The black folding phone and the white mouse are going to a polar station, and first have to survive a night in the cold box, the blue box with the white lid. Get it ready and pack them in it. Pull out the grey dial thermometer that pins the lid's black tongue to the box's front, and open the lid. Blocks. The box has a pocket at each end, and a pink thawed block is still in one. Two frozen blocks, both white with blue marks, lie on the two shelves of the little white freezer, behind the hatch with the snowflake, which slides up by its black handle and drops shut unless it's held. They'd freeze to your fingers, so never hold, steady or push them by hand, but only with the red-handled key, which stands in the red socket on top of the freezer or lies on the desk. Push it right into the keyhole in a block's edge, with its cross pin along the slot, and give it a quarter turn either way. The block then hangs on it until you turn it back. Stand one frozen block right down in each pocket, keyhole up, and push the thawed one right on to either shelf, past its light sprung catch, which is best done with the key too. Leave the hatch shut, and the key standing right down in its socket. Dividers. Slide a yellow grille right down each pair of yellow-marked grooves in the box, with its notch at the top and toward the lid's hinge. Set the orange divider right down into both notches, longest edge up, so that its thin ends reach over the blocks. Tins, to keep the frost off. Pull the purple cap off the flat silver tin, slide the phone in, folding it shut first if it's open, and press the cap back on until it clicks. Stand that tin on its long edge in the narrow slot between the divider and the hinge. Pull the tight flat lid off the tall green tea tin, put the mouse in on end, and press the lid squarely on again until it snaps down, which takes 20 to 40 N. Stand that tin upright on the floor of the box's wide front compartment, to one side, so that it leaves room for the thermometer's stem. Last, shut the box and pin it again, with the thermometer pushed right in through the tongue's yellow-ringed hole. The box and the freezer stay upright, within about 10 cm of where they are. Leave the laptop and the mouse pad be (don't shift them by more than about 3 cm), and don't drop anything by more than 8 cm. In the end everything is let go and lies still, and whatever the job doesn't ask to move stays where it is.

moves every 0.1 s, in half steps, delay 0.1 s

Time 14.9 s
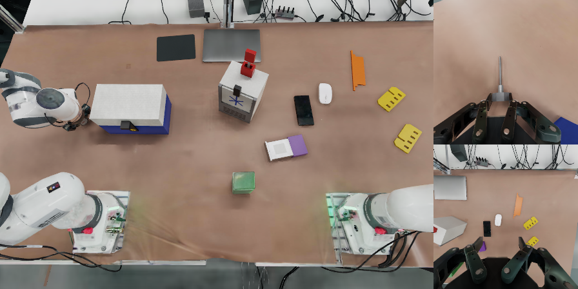C572 R642625393499600500600501501085e639567273 L336731353467593519553501585040e356574286

L493506498
L496504499
hold
hold
L502500499500500500517
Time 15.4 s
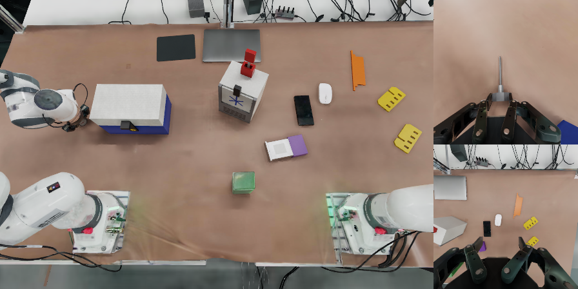C572 R642625393499600500600501501085e639567273 L334732353468593520552500585040e355574286

L502500499500500500517
L502500499500500500517
L502500499500500500512
hold
hold
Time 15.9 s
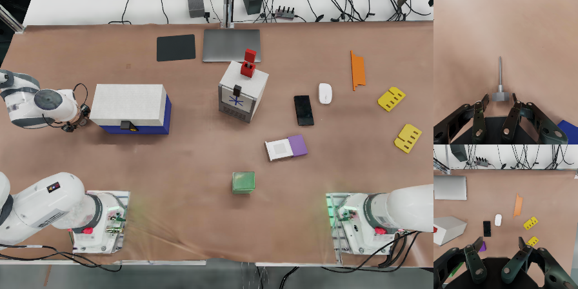C572 R642625393499600500600501501085e639567273 L334732353468593520552500585057e356574286

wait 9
L514460491
L526422483
L532376482498506507500
L531340478496514516500
L519364473499514517500
L520358475496522526500
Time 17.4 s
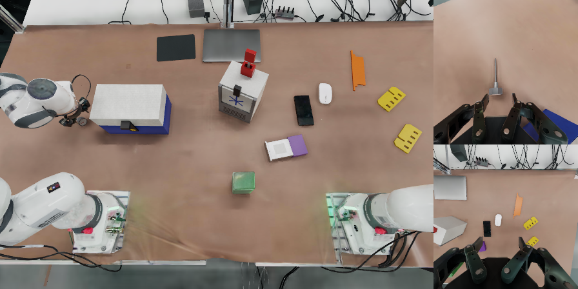C572 R642625393499600500600501501085e639567273 L340720355470593519555500584057e364569276

L523358478490528530500
L548354485486536529500
L567350486483540526500
L594366473479544515500
L612386461476544505500
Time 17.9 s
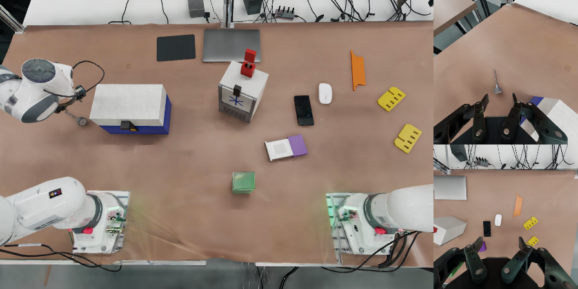C572 R642625393499600500600501501085e639567273 L347695357460589521569515571057e379564253

L609418454475542493500
L600444452475540487500
L577466457478532484500
L575482458478532482500
L583488458476534478500
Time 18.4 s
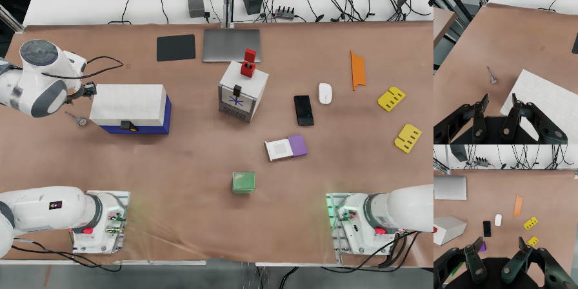C572 R642625393499600500600501501085e639567273 L366682352466592518584522549057e381565235

L572490463480530481500
L578492461481532479500
L583496458480534477500
L575498458481530479500
L579502452482532476500
